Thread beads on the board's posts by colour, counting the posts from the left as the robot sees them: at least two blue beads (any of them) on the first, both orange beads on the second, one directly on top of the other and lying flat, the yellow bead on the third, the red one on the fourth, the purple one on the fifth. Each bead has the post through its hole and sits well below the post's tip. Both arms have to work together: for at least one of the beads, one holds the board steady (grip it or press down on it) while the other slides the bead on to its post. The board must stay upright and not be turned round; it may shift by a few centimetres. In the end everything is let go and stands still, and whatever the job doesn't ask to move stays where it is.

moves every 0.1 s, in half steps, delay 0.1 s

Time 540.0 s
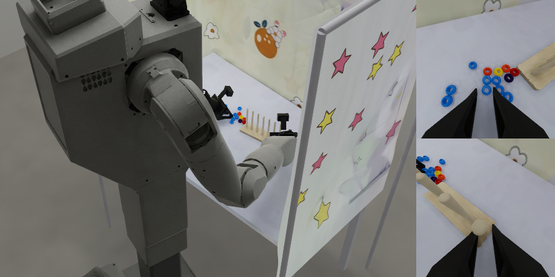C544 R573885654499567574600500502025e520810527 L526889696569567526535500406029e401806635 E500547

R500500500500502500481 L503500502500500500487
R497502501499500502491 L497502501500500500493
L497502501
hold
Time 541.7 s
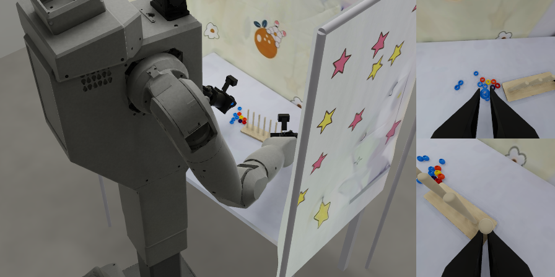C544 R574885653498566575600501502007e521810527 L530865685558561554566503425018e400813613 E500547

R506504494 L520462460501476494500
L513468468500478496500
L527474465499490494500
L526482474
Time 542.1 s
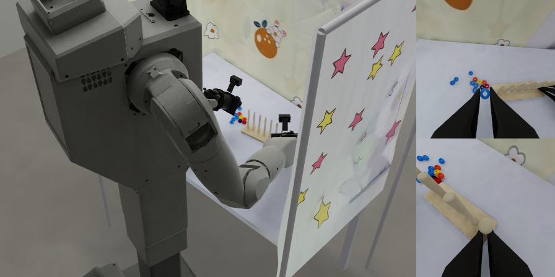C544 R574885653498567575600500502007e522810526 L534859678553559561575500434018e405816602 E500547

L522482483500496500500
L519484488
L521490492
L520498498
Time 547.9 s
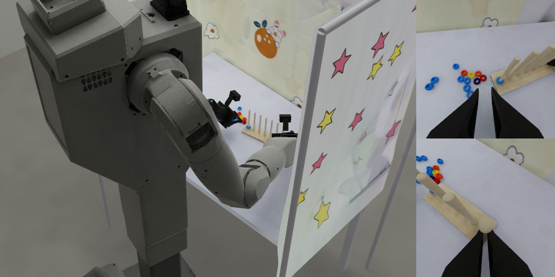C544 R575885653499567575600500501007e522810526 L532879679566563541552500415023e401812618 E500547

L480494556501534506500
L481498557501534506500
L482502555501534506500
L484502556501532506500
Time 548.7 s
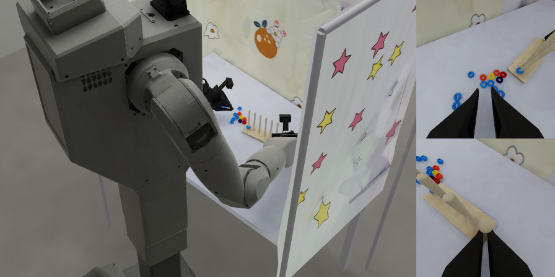C544 R575885653499567575600500501007e522810526 L527879694573567512517500401023e397800644 E500547

L498516515
L502510513500502500500
L502506508
L505508503501502498507
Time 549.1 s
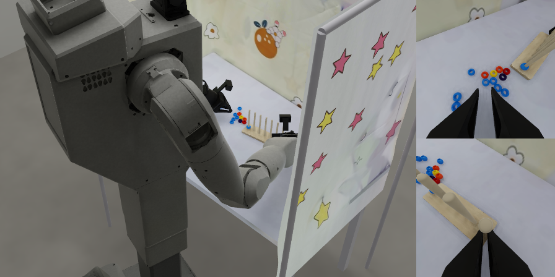C544 R575885653499567575600500501007e522810526 L526883696573567511515500401023e399800645 E500547

L508510498501502498507
L507514497
L507508497
L507502497
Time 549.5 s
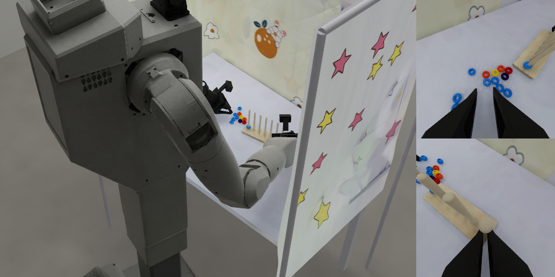C544 R575885653499567575600500501007e522810526 L526885697573567510514500401029e400801645 E500547

L506502499
L504502498
L504500498
L502500497
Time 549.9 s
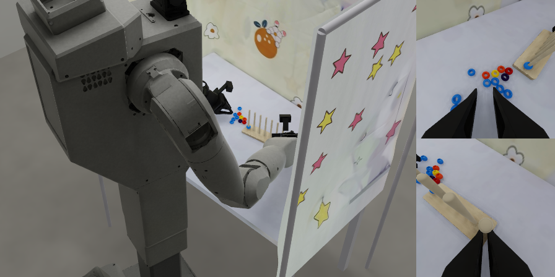C544 R575885653499567575600500501007e522810526 L527885697573567510514500401029e400801645 E500547

hold
hold
L503510499
L503518502
L503524502
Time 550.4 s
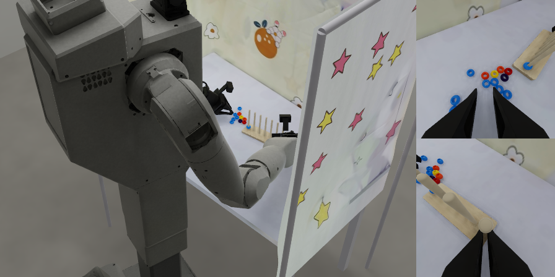C544 R575885653499567575600500501007e522810526 L527886696574567510514500401029e401801644 E500547

L503520502
L512512503
L521506504
L525500506
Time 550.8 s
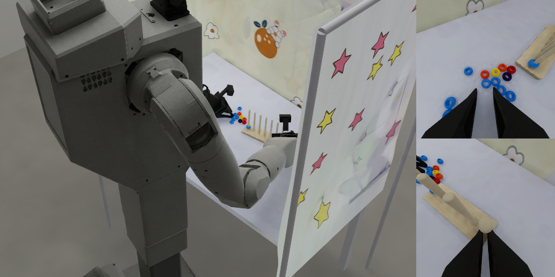C544 R575885653499567575600500501007e522810526 L528889697574567510514500401029e404802644 E500547

L523500505
L511502502499498502487
L502502501501498503487
L498502499500500500492
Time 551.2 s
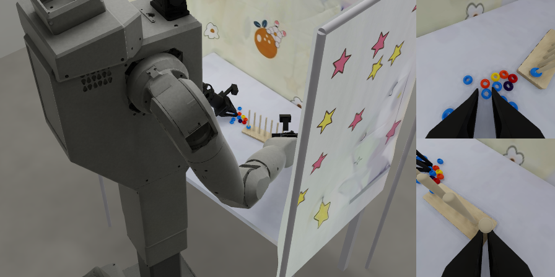C544 R575885653499567575600500501007e522810526 L532889697574567510514500401021e407803644 E500547

L497504501
L497502501
L497502501
L494478494500496500500
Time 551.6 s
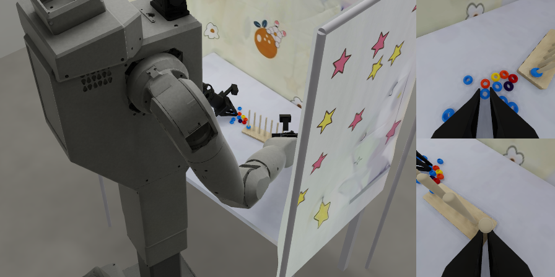C544 R575885653499567575600500501007e522810526 L532889697574567511514500401017e407803644 E500547

L490452489500492500500
L492438474502480497500
L486446473502468497500
L490456456500462496500
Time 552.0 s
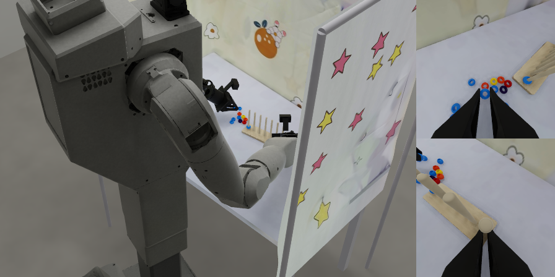C544 R575885653499567575600500501007e522810526 L532879697573566521525503403017e402804640 E500547

L498462438497464493500
L504464432495464492500
L505460442497462493500
L507456450500460493500
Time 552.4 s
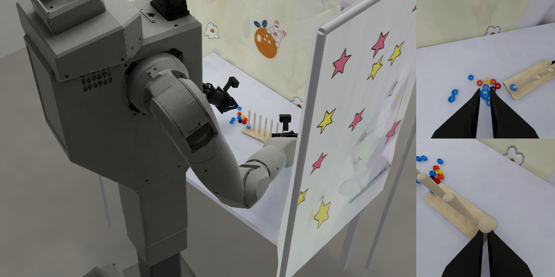C544 R575885653499567575600500501007e522810526 L531871689566563541550503414018e399809625 E500547

L512456446500462493500
L514460443498462492500
L514460443498462492500
L521468452499474494500
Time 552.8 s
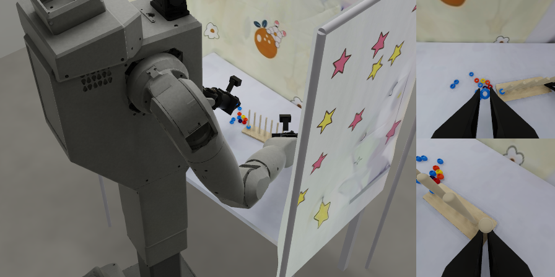C544 R575885653499567575600500501007e522810526 L532862681554560559572502431018e403815608 E500547

L524478461498488496500
L519484477
L512486489501496498500
L515494495
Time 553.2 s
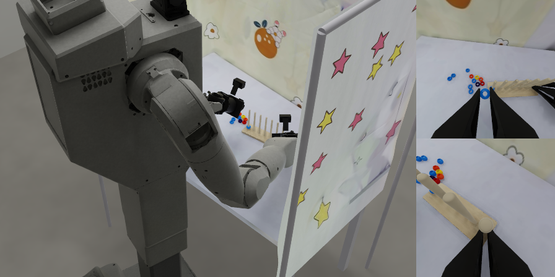C544 R575885653499567575600500501007e522810526 L535858674549560563579501438018e409817597 E500547

L519498500
L520502503
L515506507
L514508504
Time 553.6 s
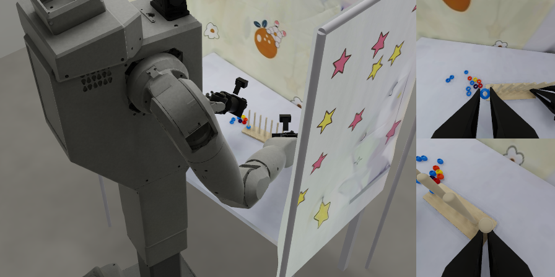C544 R575885653499567575600500501007e522810526 L538858674549559564579500439018e411818597 E500547

L515506502
L511504502
L505500503
hold
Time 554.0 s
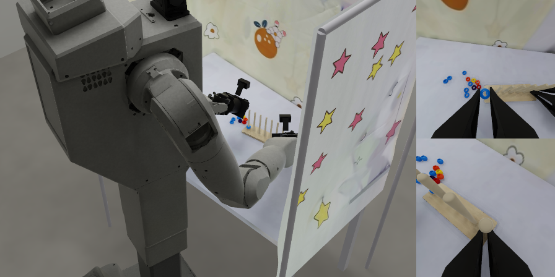C544 R575885653499567575600500501007e522810526 L540859674549559564579500439018e413818598 E500547

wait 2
L508502503
L512506503
L517506503
L518504502
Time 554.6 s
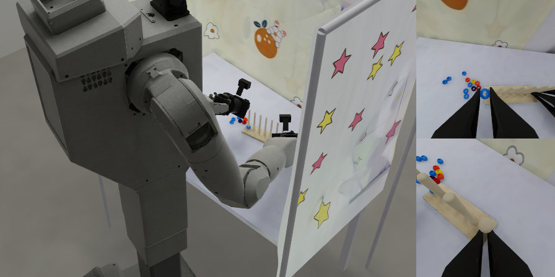C544 R575885653499567575600500501007e522810526 L541860675549559564579500439018e414818598 E500547

L518504502
L516506501
L512504500
L507502500
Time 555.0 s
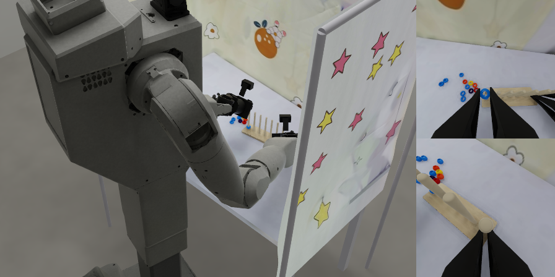C544 R575885653499567575600500501007e522810526 L544861675549559564579500439018e417819599 E500547

hold
hold
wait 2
L501506498
L501512498
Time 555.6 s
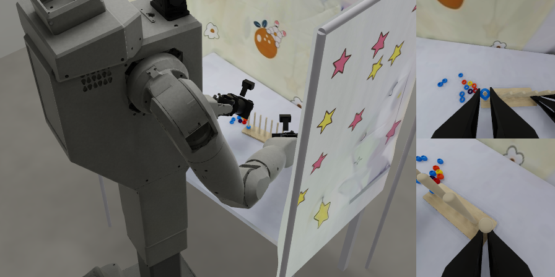C544 R575885653499567575600500501007e522810526 L544861675549559564579500439017e418819599 E500547

L501524498
L500532500
L501546498
L499556497
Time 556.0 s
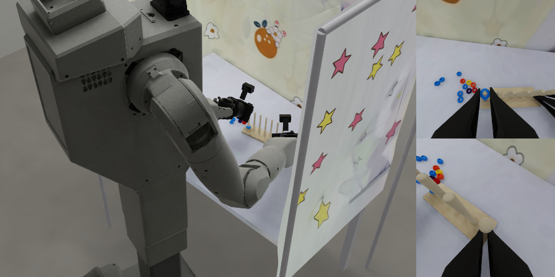C544 R575885653499567575600500501007e522810526 L544866675549558564579500439017e418819599 E500547

L499538497
L501532498
L500532500
L502536501
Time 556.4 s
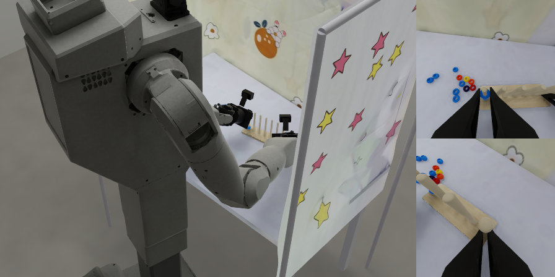C544 R575885653499566575600500501007e522810526 L544874675549559564579500439017e419819599 E500547

L498528499
L500520500
L501516498
L501518498
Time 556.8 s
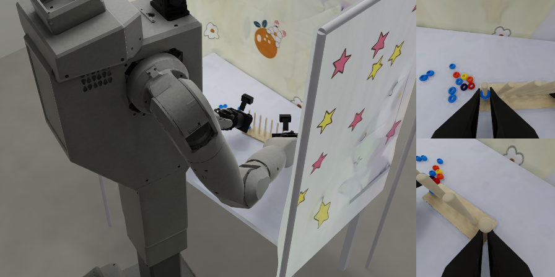C544 R575885653499567575600500501007e522810526 L544879675549559564579500439017e421819599 E500547

L500516500
L500514500
L498508503500500500507
L494502506500500500507
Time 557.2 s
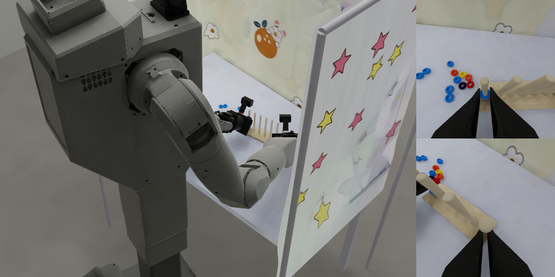C544 R575885653499567575600500501007e522810526 L544882675549559564579500439018e421819599 E500547

L494500506500500500505
L495500504
L496500502
L496500502
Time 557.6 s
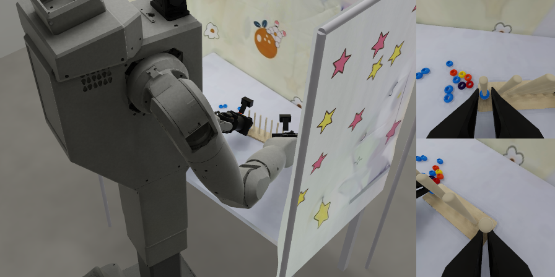C544 R575885653499567575600500501007e522810526 L544882675550559564579500439023e421819599 E500547

L496502502
L496502502
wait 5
L484492481
L468484464
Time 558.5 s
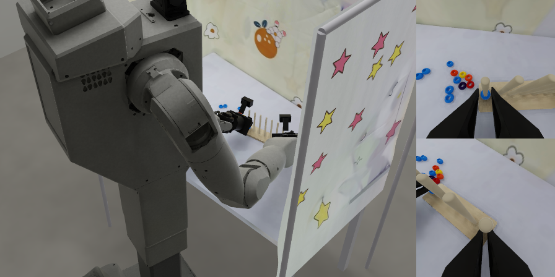C544 R575885653499567575600500501007e522810526 L544882675550559564579500439023e420819599 E500547

L459482479499506502500
L452490505497514505500
L463490533500526504500
L471486550502532504500
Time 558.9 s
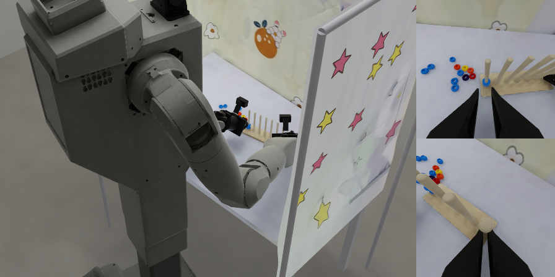C544 R575885653499567575600500501007e522810526 L538879671554560559574499433023e412817601 E500547

L478492550501536506500
L483492546501538506500
L486494545501538506500
L489496548501536506500
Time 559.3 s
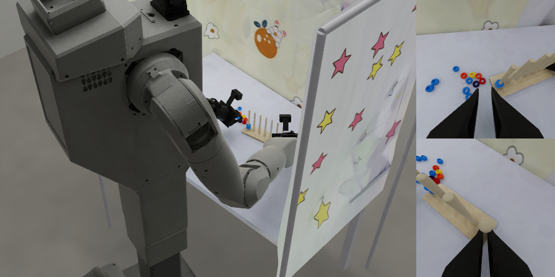C544 R575885653499567575600500501007e522810526 L535877679566562542554500416023e402813617 E500547

L489498552501536506500
L489500552501536506500
L489500552501536506500
L492498554501536506500
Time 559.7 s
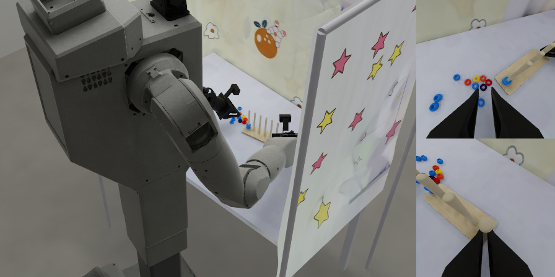C544 R575885653499567575600500501007e522810526 L533878686574565519526499403023e399805636 E500547

L492502554502536504500
L494502555502534504500
L496500540502520504500
L503504533503508502500
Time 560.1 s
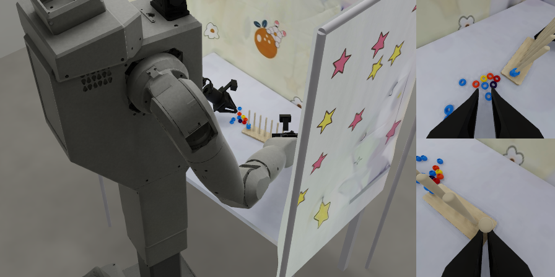C544 R575885653499567575600500501007e522810526 L531880693574567503505499400023e401800647 E500547

L506512518
L503524507500506500500
L504518509
L505512510
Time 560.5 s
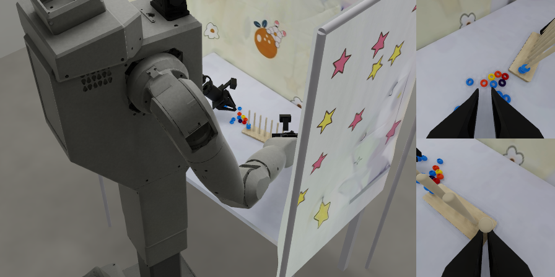C544 R575885653499567575600500501007e522810526 L530882697574567501501500400023e404798650 E500547

L509504505500502500500
L510508499500502500507
L509512496500502500507
L509516494
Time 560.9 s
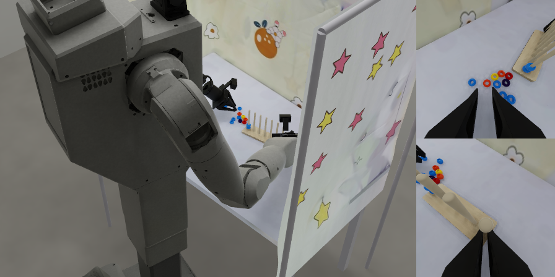C544 R575885653499567575600500501007e522810526 L531883699574567501500501400027e406799651 E500547

L509510494
L508504495
L507500497
L504500498
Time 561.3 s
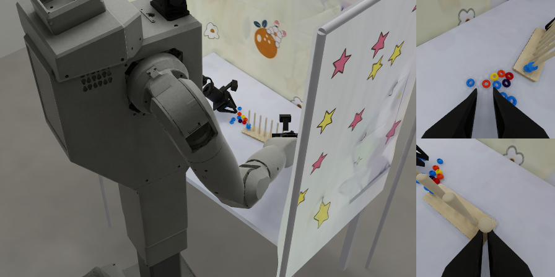C544 R575885653499567575600500501007e522810526 L532885698574568500500500400029e407799650 E500547

L504500498
L504500498
L504500498
hold
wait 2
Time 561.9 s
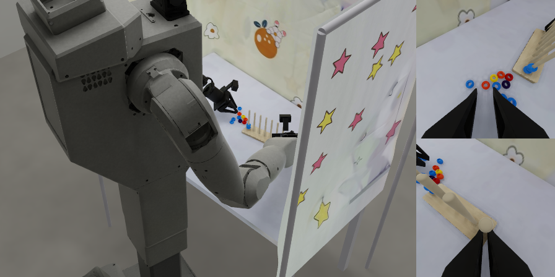C544 R575885653499567575600500501007e522810526 L532885698574567500500500400029e407800650 E500547

hold
L497508501
L499514502
L500516500
L501516498
L503514499
